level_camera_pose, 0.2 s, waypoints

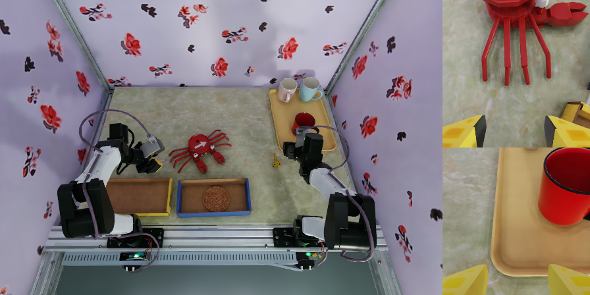R 309 851 524, -3 59 80, 100 1 4, 46. L -242 854 451, 55 78 30, 47 2 -88, 46. Camera 949, 1 86 51, 100 -1 0
R577713381497559580600501504046 L439713363555578530547502412046

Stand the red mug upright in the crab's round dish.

R584708388491565575599499512045
